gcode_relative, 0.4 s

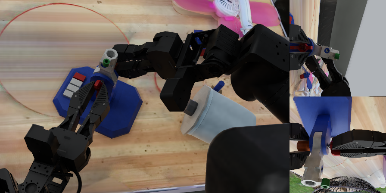R 509 29 113, 36 63 -69, 36 59 72, 21. L 440 70 113, 87 -49 -1, -48 -85 23, 19. Camera 4 201 850, 48 -26 -84, -16 -96 21

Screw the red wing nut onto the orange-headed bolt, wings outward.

T1 G91 G1 X0.0 Y0.0 Z0.0 A0.0 B0.0 C0.0 S9.8
T2 G91 G1 X1.2 Y-1.7 Z0.5 A38.1 B-19.6 C-7.1 S5.2
